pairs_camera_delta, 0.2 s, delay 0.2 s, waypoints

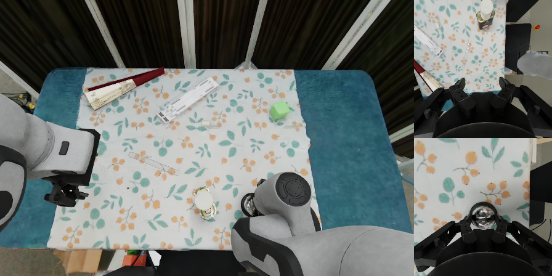R 164 220 758, -2 36 93, -19 91 -36, 59. L -265 80 511, 1 36 93, -5 93 -36, 85. Camera 820, 1 -37 -93

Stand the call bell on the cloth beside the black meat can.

R: position x=+0 y=-6 z=-20 rotation rx=-0.3 ry=+0.0 rz=+0.1 grip=+23
